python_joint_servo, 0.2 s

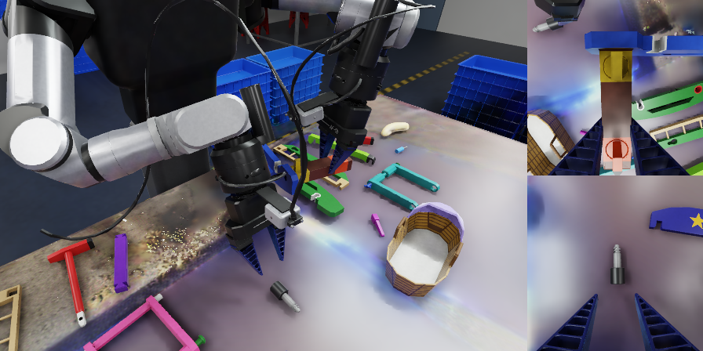R joints -52 -29 48 -104 -26 92 -24, 442 -72 64, 50 0 -87, -2 -100 -1, 49. L joints -78 60 -60 -95 96 83 142, 387 128 167, -7 -25 -97, -96 28 0, 32. Camera 720 -321 550, -61 51 -60, 64 77 0
right.servo_j([-0.916, -0.503, 0.846, -1.807, -0.461, 1.614, -0.420])
right.gripper.move(0.049)
left.servo_j([-1.365, 1.047, -1.044, -1.662, 1.684, 1.442, 2.485])
left.gripper.move(0.032)

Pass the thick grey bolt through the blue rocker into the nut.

right.servo_j([-0.916, -0.504, 0.847, -1.807, -0.462, 1.614, -0.422])
right.gripper.move(0.048)
left.gripper.move(0.000)
